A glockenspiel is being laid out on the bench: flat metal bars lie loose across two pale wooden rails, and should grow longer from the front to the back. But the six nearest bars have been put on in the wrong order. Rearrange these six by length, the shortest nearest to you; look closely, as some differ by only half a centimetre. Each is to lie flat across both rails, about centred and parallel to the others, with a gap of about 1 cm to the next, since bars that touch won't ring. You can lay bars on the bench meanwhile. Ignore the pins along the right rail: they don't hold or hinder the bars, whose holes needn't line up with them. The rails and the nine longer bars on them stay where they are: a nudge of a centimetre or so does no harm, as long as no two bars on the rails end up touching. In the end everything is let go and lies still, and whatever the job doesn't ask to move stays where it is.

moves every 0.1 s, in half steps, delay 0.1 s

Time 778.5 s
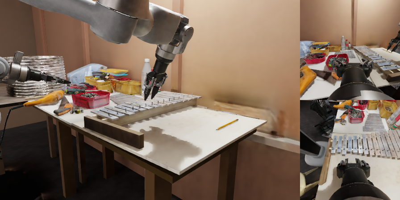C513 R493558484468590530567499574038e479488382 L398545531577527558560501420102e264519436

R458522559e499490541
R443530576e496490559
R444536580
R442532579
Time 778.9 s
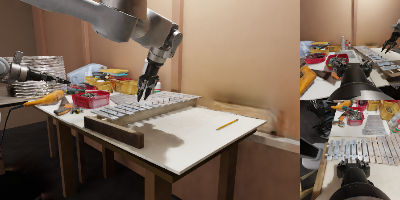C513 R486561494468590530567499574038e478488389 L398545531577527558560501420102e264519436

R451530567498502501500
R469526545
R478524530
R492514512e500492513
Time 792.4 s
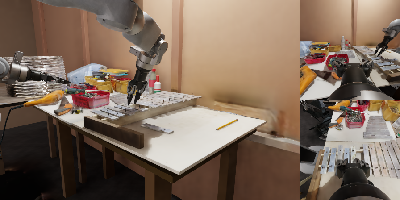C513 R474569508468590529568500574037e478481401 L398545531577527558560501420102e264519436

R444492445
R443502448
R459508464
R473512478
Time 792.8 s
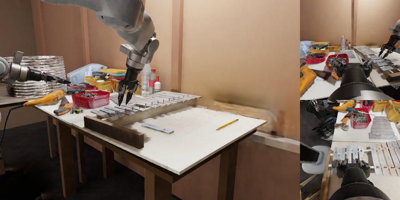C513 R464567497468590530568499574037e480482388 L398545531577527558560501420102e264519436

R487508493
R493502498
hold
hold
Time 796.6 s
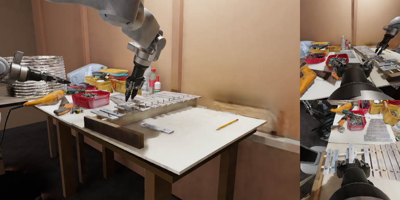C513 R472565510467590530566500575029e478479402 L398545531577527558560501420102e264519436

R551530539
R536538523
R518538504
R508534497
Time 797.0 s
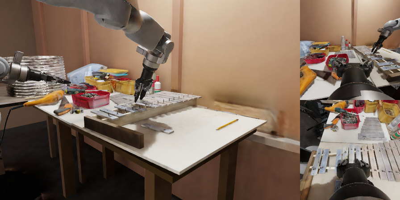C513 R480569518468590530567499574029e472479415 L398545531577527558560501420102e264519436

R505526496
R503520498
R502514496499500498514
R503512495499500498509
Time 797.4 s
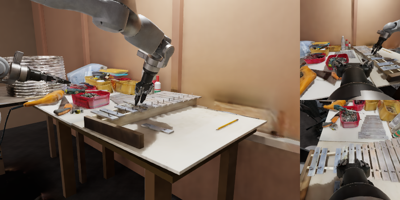C513 R481572518468590530567500574030e471481417 L398545531577527558560501420102e264519436

R505510496500500500507
R503508495
R502508496
R502508496
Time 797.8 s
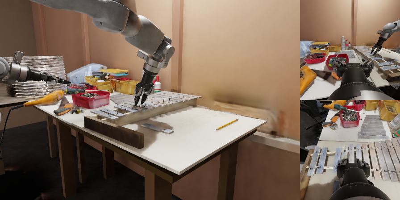C513 R481573518468590530567499574038e471481417 L398545531577527558560501420102e264519436

R502508496
R500506497
R502502499
hold
R502484499
R502468499
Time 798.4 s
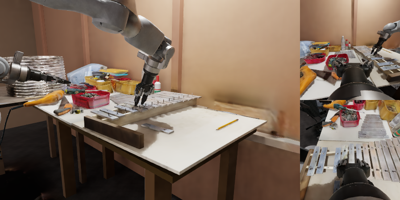C513 R481573517468590530567500574038e471481416 L398545531577527558560501420102e264519436

R511458478
R519456459
R538472422
R545484403
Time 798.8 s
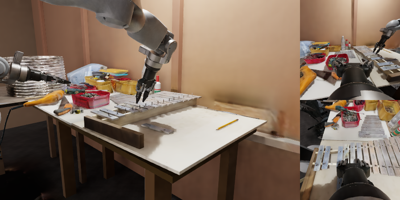C513 R484567511468590530568500574038e475479408 L398545531577527558560501420102e264519436

R555494383
R553496377
R550510376
R550522379
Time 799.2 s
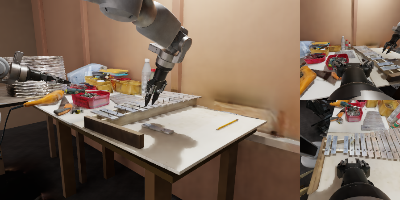C513 R494566491468590530568499574038e481477391 L398545531577527558560501420102e264519436

R536548407
R526564433
R510560467
R508548481
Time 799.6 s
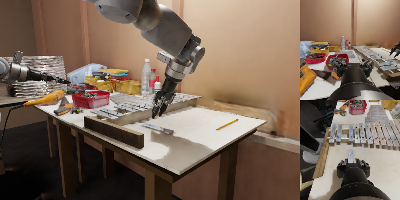C513 R502575472468590530567499574038e482479378 L398545531577527558560501420102e264519436

R505524496
R500510500
hold
hold
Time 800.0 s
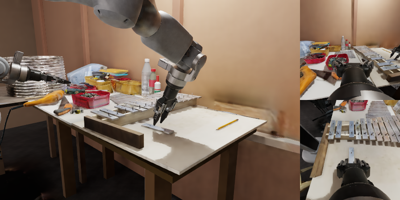C513 R502580471468590530567500574038e481481379 L398545531577527558560501420102e264519436

hold
R500508500
R499518498
R498524497
R499524496
R500516497
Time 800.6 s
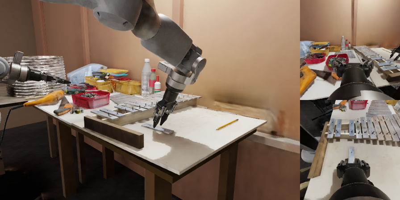C513 R502583471468590530567499574038e481482379 L398545531577527558560501420102e264519436

R499512498
R500506500499500498477
R499502498500500500477
R497498500500500500483
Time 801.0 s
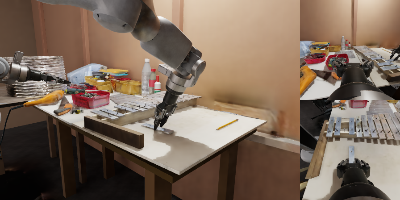C513 R503585471468590530567499574031e481483380 L398545531577527558560501420102e264519436

R497498500500500500486
R498492501500500500486
R500488500500500500486
R501480502
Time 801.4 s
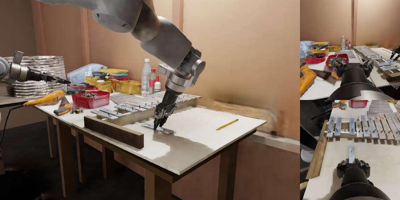C513 R502584470468590529567500574029e481483380 L398545531577527558560501420102e264519436

R501476502
R501482502
R500490503
R498494501
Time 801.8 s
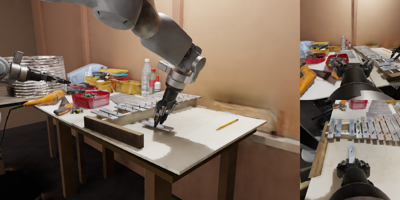C513 R503582470468590529567500574029e481481379 L398545531577527558560501420102e264519436

R498494501
R501496502
hold
hold
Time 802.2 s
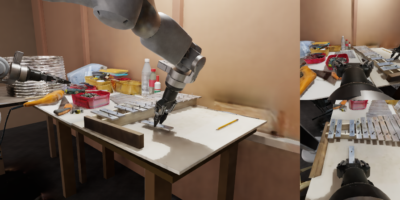C513 R502581470468590529567500574029e481481378 L398545531577527558560501420102e264519436

hold
R500486500
R498472501
R491448507
R480432513
R456434528
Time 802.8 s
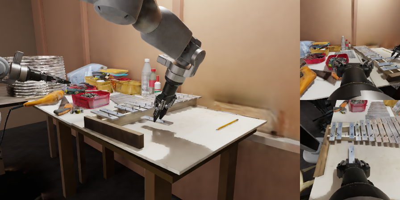C513 R502576471468590529568500574029e482479377 L398545531577527558560501420102e264519436

R436444538
R409470552
R398486561
R384498563
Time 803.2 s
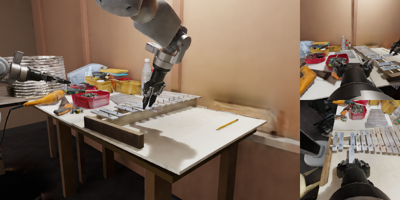C513 R489565479469590530569500573029e483476376 L398545531577527558560501420102e264519436

R382502563
R393508554
R406510549
R438522531
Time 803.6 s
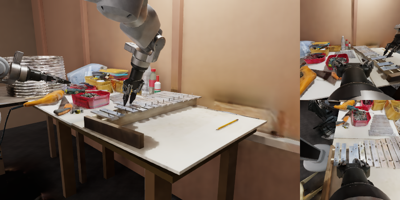C513 R471565490469590530568499573029e482478381 L398545531577527558560501420102e264519436

R459532519
R482536504
R492532499
R500524497
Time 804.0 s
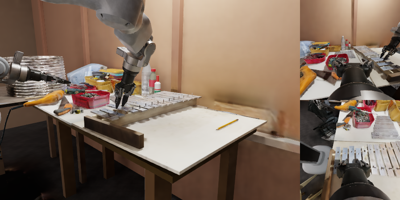C513 R462570495468590530567499574029e481481386 L398545531577527558560501420102e264519436

R502520499
R502514499500500500514
R499510498500500500509
R499508498500500500507
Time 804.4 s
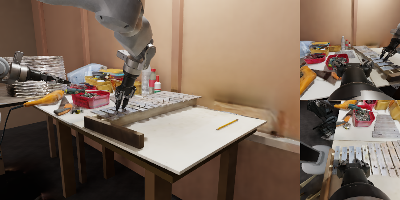C513 R462572495468590530567499574034e480482386 L398545531577527558560501420102e264519436

R499506498
R499506498
R499506498
R499504498
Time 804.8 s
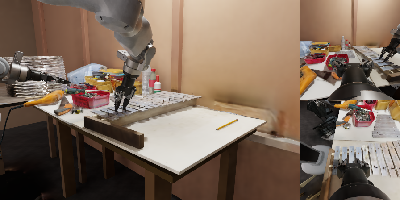C513 R462573495468590530567499574038e480483386 L398545531577527558560501420102e264519436

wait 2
R500492500
R500480500
R506468508
R515462516
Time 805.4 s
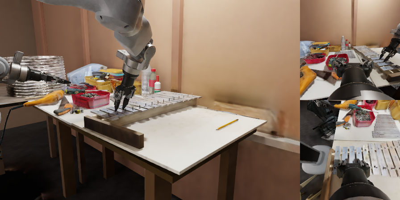C513 R462571495468590530567500574038e480482387 L398545531577527558560501420102e264519436

R526474530
R535486541
R530498535
R523504523
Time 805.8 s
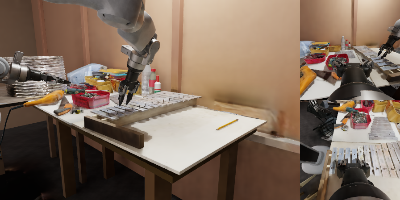C513 R466568500468590530567500574038e480480391 L398545531577527558560501420102e264519436

R512506508
R504502502
hold
hold
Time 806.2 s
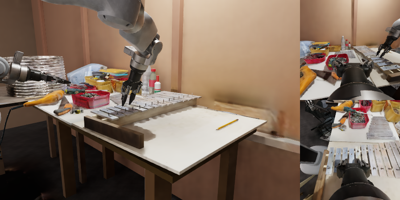C513 R468568503468590530567499574038e480481394 L398545531577527558560501420102e264519436

hold
R502508499
R503516500
R502522499
R502524499
R500518500
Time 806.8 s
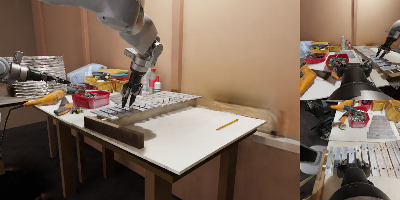C513 R468571502468590530567499574038e479481395 L398545531577527558560501420102e264519436

R500512500
R500506500500500500477
R500502500500500500477
R500500500500500500483
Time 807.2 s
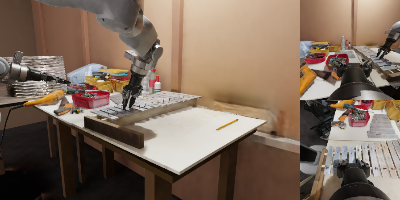C513 R468573502468590530567500574030e479482395 L398545531577527558560501420102e264519436

R500500500500500500486
R500494500500500500486
R500490500500500500486
R500482500
R501476502
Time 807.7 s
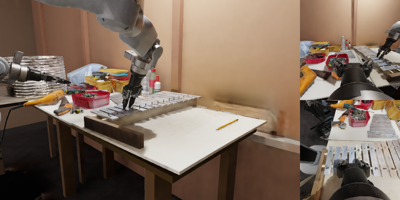C513 R468573502468590530567500574029e479482395 L398545531577527558560501420102e264519436

R500480503
R500488503
R500492503
R501494502
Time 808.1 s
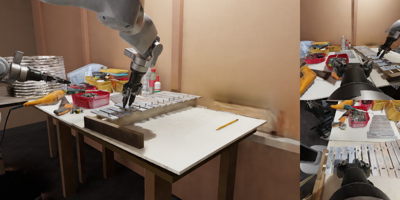C513 R468571502468590529567500574029e479481395 L398545531577527558560501420102e264519436

R501494502
R500494503
R501494502
hold
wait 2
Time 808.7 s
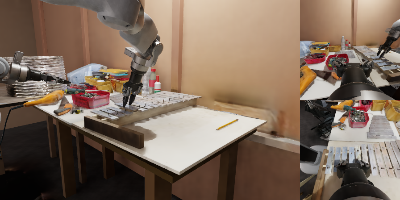C513 R469570502468590530567500574029e479481395 L398545531577527558560501420102e264519436

hold
R501488494
R506478488
R521476465
R534480443
R548490416
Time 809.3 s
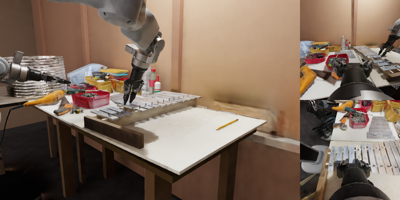C513 R471566498468590530567500574029e481479389 L398545531577527558560501420102e264519436

R554496401
R558502393
R558506390
R552520398
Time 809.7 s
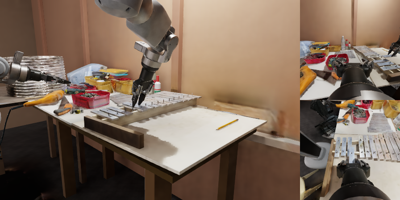C513 R482564479468590530567499574029e483476373 L398545531577527558560501420102e264519436

R545532406
R531558430
R521576450
R510576471e490536497
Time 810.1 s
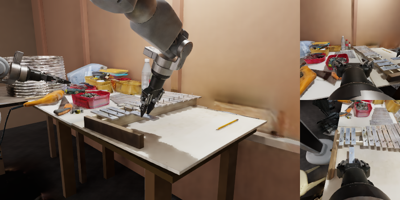C513 R490571463468590531567499574029e482476363 L398545531577527558560501420102e264519436

R506564485e491536505
R499542498
R500532500
R502522499
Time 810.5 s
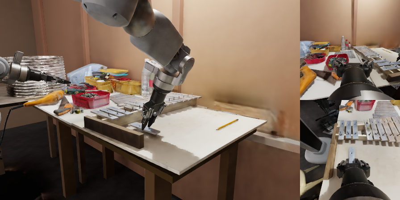C513 R491581461468590530567500574029e480481363 L398545531577527558560501420102e264519436

R502520499
R502514496499502498514
R500510497499502498509
R499508496500500500507
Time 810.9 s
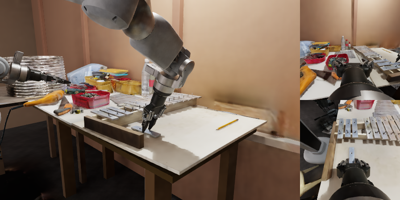C513 R491583461468590530568499574034e480482364 L398545531577527558560501420102e264519436

R499508496
R501508494
R502506496
R500506497
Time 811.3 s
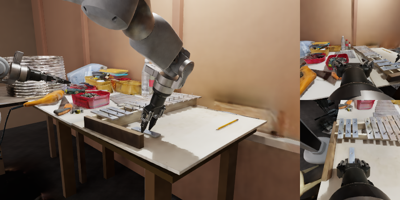C513 R491584461468590530567499574038e480482364 L398545531577527558560501420102e264519436

R502504499
hold
hold
hold
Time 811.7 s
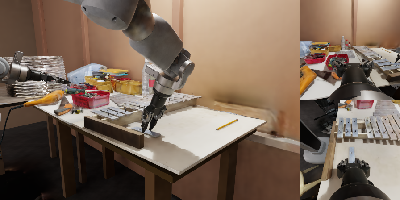C513 R491584461468590530568499574038e480482363 L398545531577527558560501420102e264519436

hold
R500486500
R500470500
R494440505
R484420512
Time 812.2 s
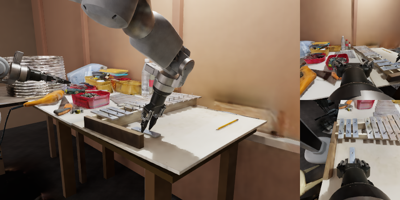C513 R491583460468590530568500574038e480482363 L398545531577527558560501420102e264519436

R454418526
R430428535
R401452545
R386472552
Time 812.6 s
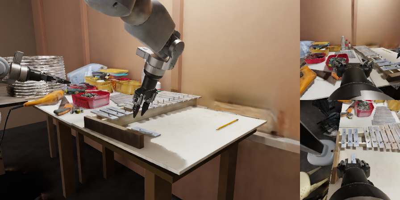C513 R482568465469590530569500573038e481477360 L398545531577527558560501420102e264519436

R374486554
R370492552
R390498544e495532535
R405500537e495532535
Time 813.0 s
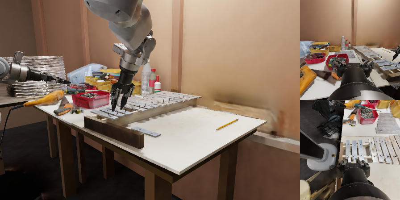C513 R459566475469590530568499573038e481480364 L398545531577527558560501420102e264519436

R437508527
R458512518
R482508506
R491502502
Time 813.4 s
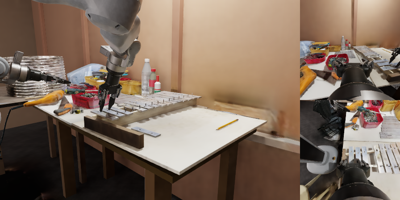C513 R449568479468590530568499574038e480484369 L398545531577527558560501420102e264519436

hold
hold
R498508501
R500516503
R500524503
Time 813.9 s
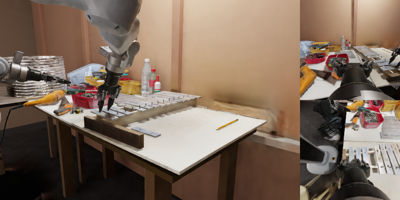C513 R448569480468590530568499574038e480485369 L398545531577527558560501420102e264519436

R501526502
R500518500
R502510499e505490506
R503506500e506486508
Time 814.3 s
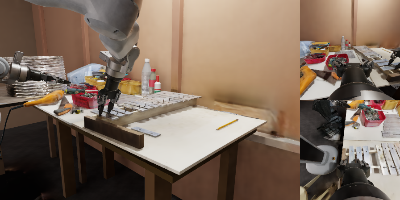C513 R447573480468590530568499574038e480486370 L398545531577527558560501420102e264519436

R504502499499500498477
R504498502499500498477
R502496503500500500483
R501496502500500500486
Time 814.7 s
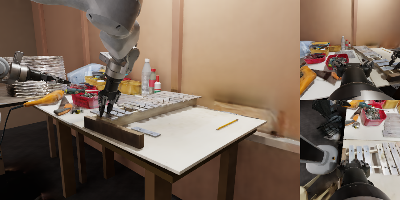C513 R448574479468590530567500574029e480485371 L398545531577527558560501420102e264519436

R501490502500500500486
R501486502500500500486
R501480502e508476501
R500476500e508472501
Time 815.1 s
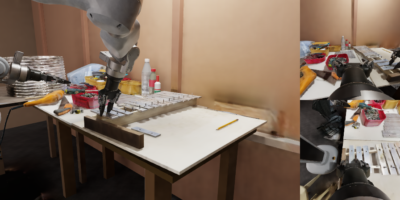C513 R448573480468590529568500574029e480484371 L398545531577527558560501420102e264519436

R503484500
R500494500
hold
hold
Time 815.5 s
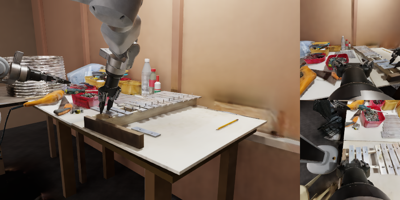C513 R448570480468590529567500574029e481481371 L398545531577527558560501420102e264519436

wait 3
R504488505
R507478509
R524472530
R541474549
R564484572
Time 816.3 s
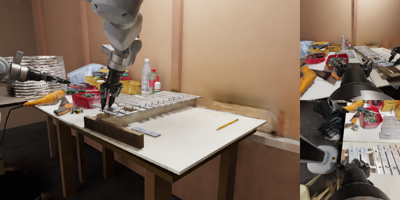C513 R450567483468590529567500574029e482479374 L398545531577527558560501420102e264519436

R576494583
R575506578
R569514568
R548528544
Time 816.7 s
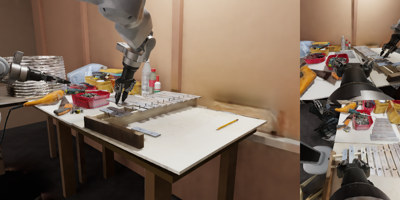C513 R463565498468590530567499574029e481478388 L398545531577527558560501420102e264519436

R530534525
R513534507
R504532499
R502524499
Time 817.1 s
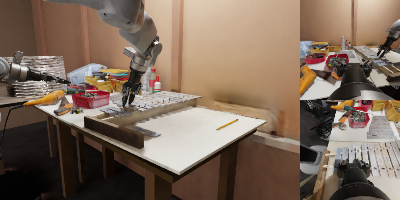C513 R468570502468590530567499574029e480480395 L398545531577527558560501420102e264519436

R499518498
R499512498500500500514
R500508500500500500508
R500506500500500500506
